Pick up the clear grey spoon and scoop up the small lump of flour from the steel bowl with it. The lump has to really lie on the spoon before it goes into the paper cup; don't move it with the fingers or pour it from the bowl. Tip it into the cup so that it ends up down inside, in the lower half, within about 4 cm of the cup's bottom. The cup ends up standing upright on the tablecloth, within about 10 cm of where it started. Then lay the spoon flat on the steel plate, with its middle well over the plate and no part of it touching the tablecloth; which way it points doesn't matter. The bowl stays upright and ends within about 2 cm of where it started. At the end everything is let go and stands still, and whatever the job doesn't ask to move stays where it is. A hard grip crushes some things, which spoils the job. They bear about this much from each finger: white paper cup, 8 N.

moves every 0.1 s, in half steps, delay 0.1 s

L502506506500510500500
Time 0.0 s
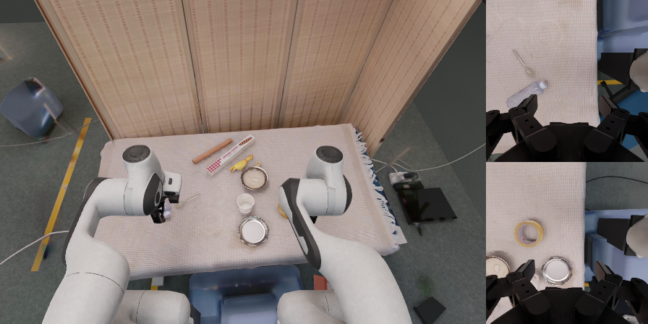C556 R556734352500600498503498400085e557648235 L433733352499600499500499400085e431649233

L504512511499518498500
L505522521499534498495
L509532531499544496495
L509540537499552496492
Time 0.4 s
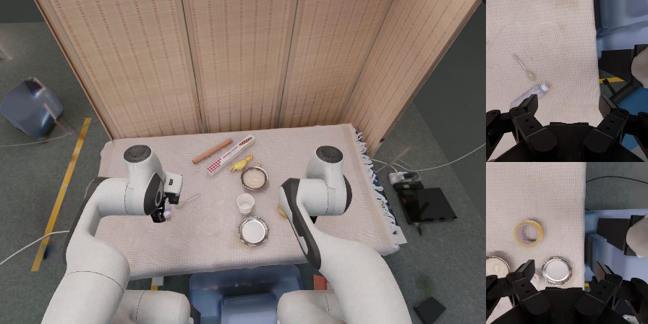C556 R556734352500600498503498400085e557648235 L433733353500600500491500400082e431648235

L506546540499556496500
L504546541497558497492
L502546542497558499500
L503544544497558499493
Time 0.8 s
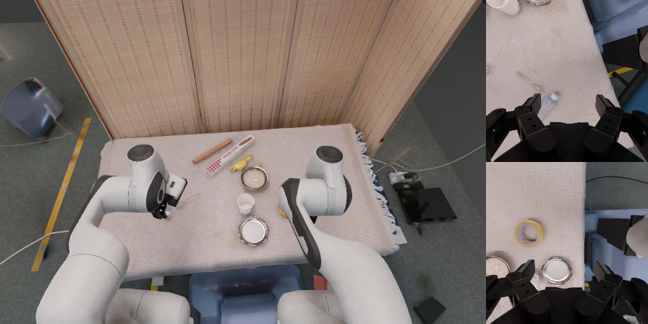C556 R556734352500600498503498400085e557648235 L435739357503600499465500406074e428646241

L503542545497558499500
L503542545497560499494
L503544545496560501500
L503544545496560501494
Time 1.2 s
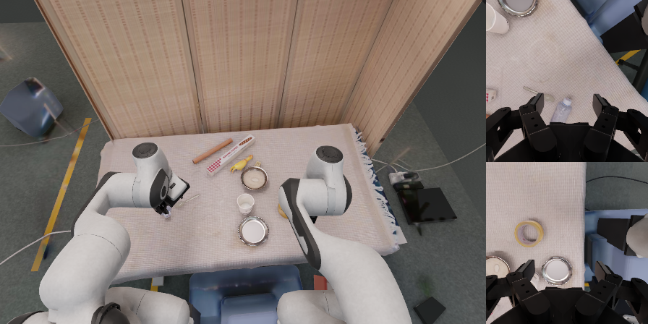C556 R556734352500600498503498400085e557648235 L437743361504600498443501418068e426643248

L504544547496560501500
L502544548496560501493
L502544548496558501500
L500546547496558501493
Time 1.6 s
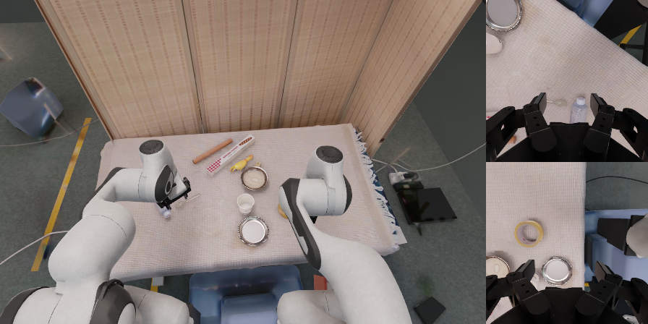C556 R556734352500600498503498400085e557648235 L439749366504600496422501438061e426641258

L502546546496560501500
L502546546496560501493
L502546548496560501500
L502546548494558502493
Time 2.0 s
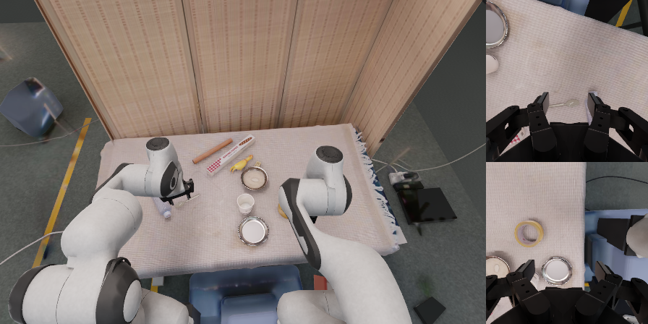C556 R556734352500600498503498400085e557648235 L440754371503600493407501463054e427641267

L504546547494558502500
L504546547494558502493
L505546549496560501500
L505546549496560501493
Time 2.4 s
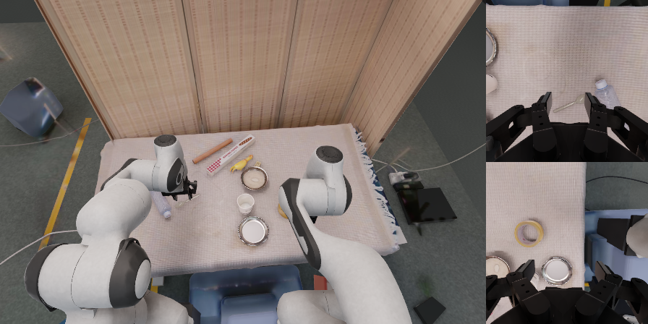C556 R556734352500600498503498400085e557648235 L441759376501600491400500491046e429641277

L504548547496558501500
L504548547494558502493
L504548547494558502500
L504548547494558502494
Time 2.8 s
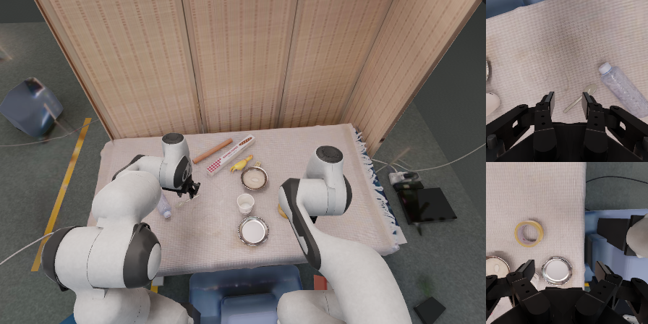C556 R556734352500600498503498400085e557648235 L443765382497599489403500523037e433642287

L504548547497558503500
L504548547497560503493
L506548547498560505500
L507550550498560505495
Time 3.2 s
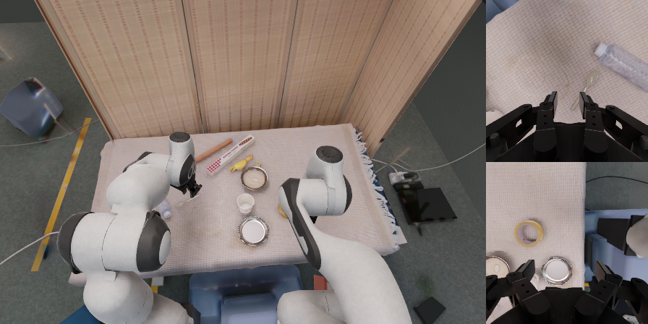C556 R556734352500600498503498400085e557648235 L444771387494599488413501549030e436644295

L509554554498558505500
L505544543498544505500
L500542542497536503500e457528564
L498540543498532501500
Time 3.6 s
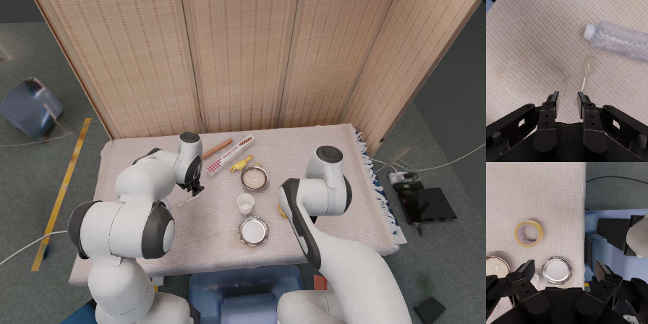C556 R556734352500600498503498400085e557648235 L446777392489599489428499569027e436647302

L500538540497528499500
L503536537497524499500
L504530530499520498500
L507528527499516498500
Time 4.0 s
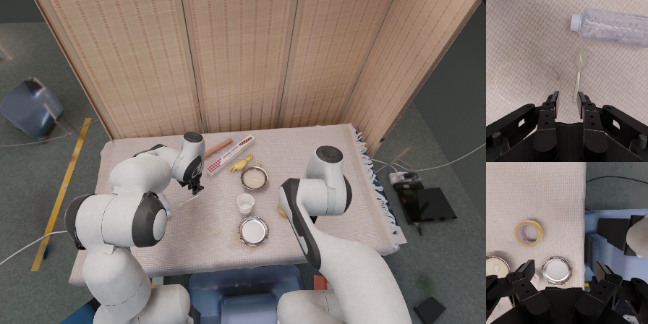C556 R556734352500600498503498400085e557648235 L446780396486599490437499578027e431650308

L506524523499516498500
L504524524500514500500
L504524522500514500500
L503522520499512498500
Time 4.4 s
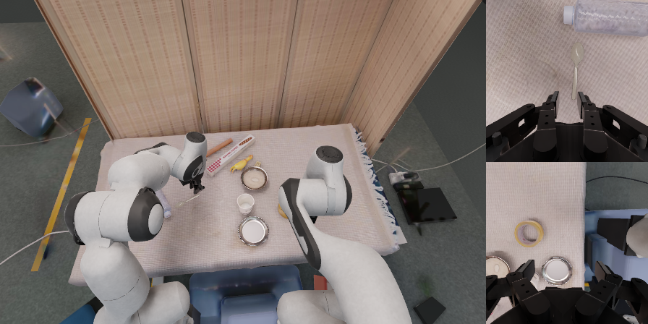C556 R556734352500600498503498400085e557648235 L447783399485598490442499582027e428652312

L502518516499510498500e471518525
L500514513499506498500e473516520
L497512510
L496510508
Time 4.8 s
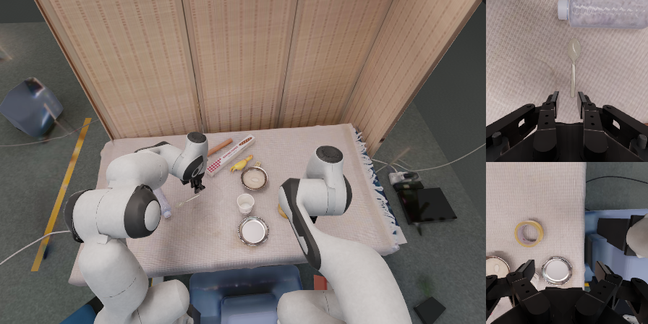C556 R556734352500600498503498400085e557648235 L448784400486599491445500584027e426653314

L498508505
L499508504
L501506502
hold
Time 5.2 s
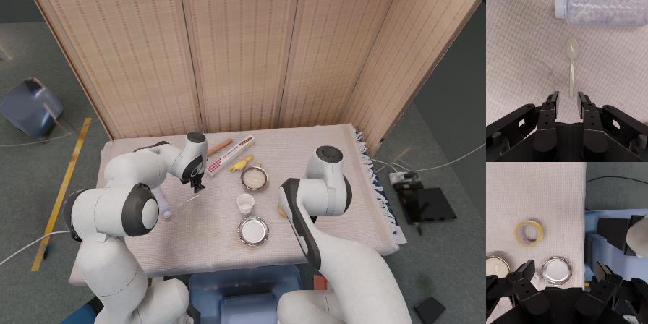C556 R556734352500600498503498400085e557648235 L447785401486599491446500584027e424654315

hold
hold
hold
L497496499
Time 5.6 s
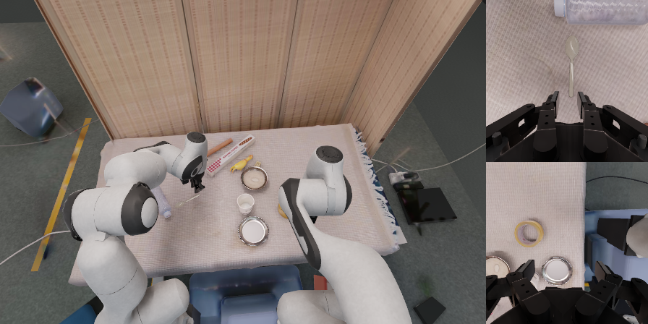C556 R556734352500600498503498400085e557648235 L448785401486599491446500584027e424655315

L497498497
L497498497
hold
hold
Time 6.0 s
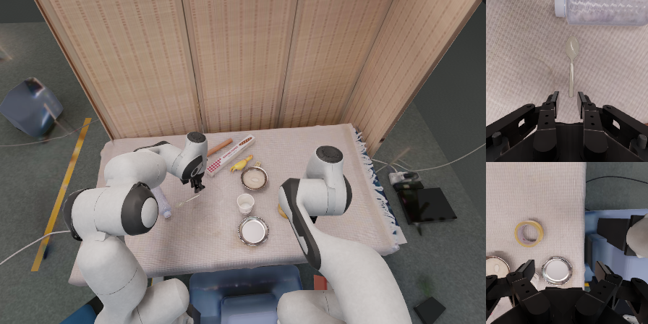C556 R556734352500600498503498400085e557648235 L447785401486599491446500584027e424655316

L489526498
L480554497
L482552496
L483568495e461532535
L489570500e456536537
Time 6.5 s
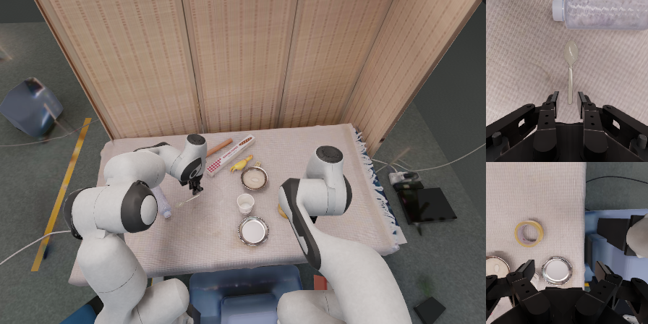C556 R556734352500600498503498400085e557648235 L444790400484598489446500584027e422657317

L494568502504500494500
L499564503504500492500
L506548504504500492500
L508540506504500494500e468528522
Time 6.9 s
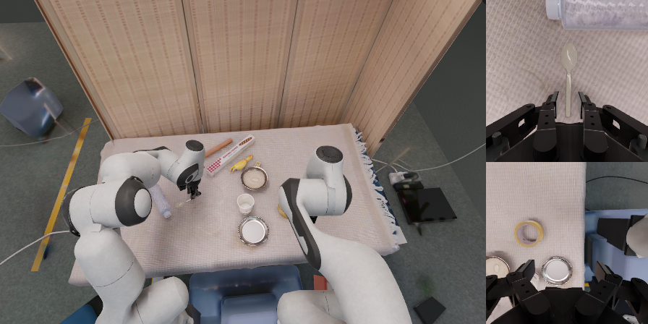C556 R556734352500600498503498400085e557648235 L442798399483598489446500584027e417661322

L507532508504500494500e466526518
L507530508504500494500
L506530506502500495500
L508530506
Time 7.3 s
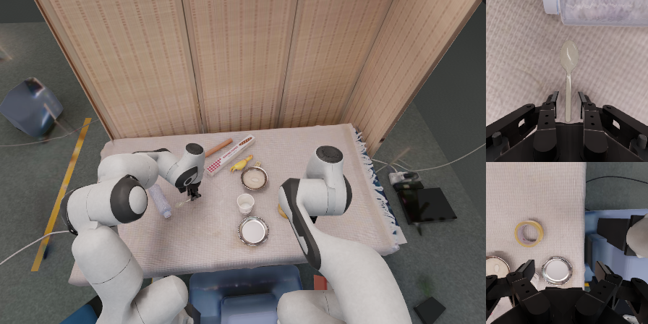C556 R556734352500600498503498400085e557648235 L441802399483598490446500584027e414663324

L512526504502500495500e471524514
L512524504502500495500e471524513
L510524505502500493500
L508520504
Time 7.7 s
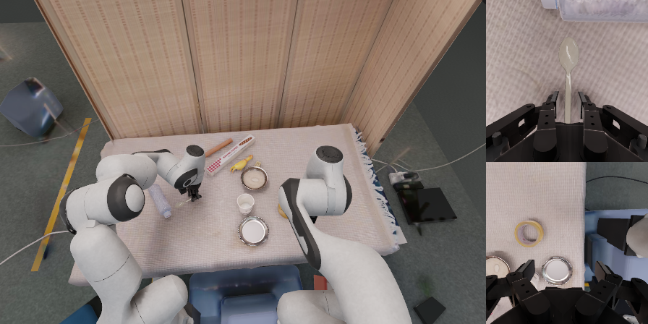C556 R556734352500600498503498400085e557648235 L441804399483598490446499584027e411666325

L507516502
L509512501
L511510500
L511510500
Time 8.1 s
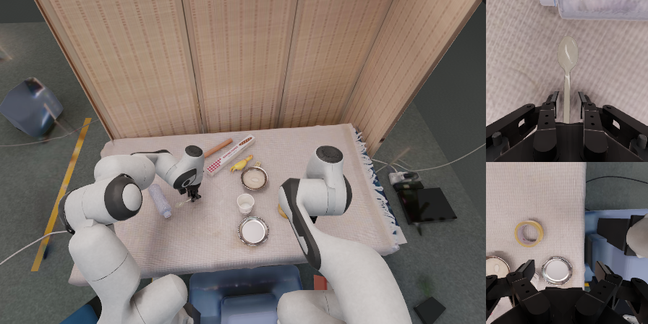C556 R556734352500600498503498400085e557648235 L441805400484598490446500584027e410667326

L509510501
L509510501
L509510501
L509510501
L509510501
L509510501
L509510501
L509510501
L506506500
L504502501
L504502501501500497473
L504502501501500497473
L504502501501500497476
L501502502501500497484
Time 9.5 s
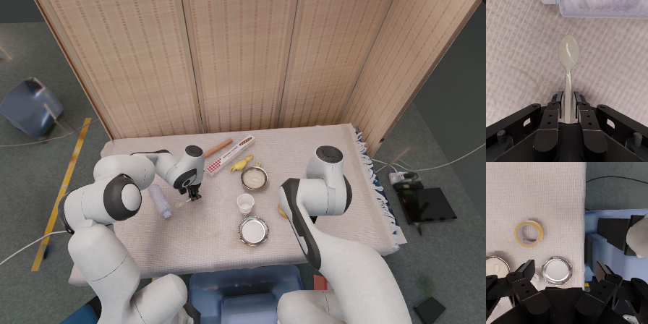C556 R556734352500600498503498400085e557648235 L442805400485598490446500584012e409667326

L498504501501500497493
L498504501499500498493
L498504501500500500493
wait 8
L503476503500498500493
L508448504500496500493
L518406509500492500493
L524368508500490500493
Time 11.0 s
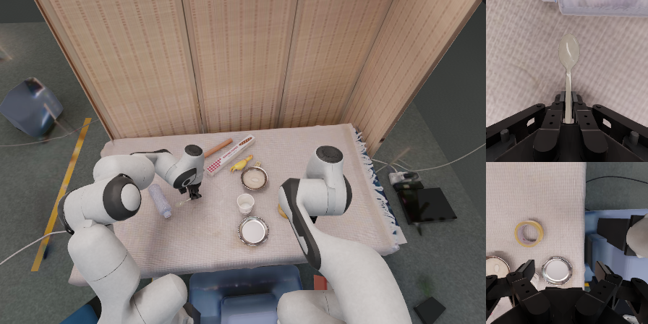C556 R556734352500600498503498400085e557648235 L443804401487599491444500583008e409666325

L539352514500486500493e522442443
L548354517501482502493e525448451
L564388518500480500493
L573424521501476497493
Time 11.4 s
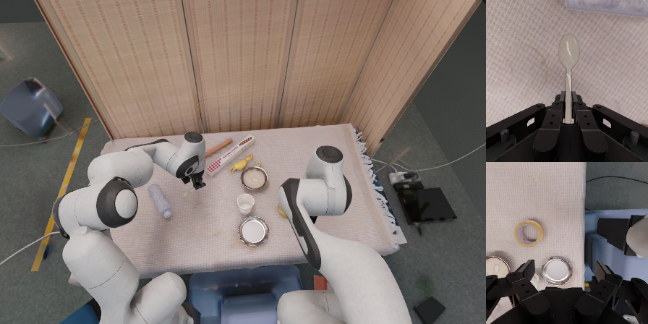C556 R556734352500600498503498400085e557648235 L449787407491599494438499579008e410662321

L581452520501474496493
L562470508497480499493
L568478512497480497493
L574482518498478494493
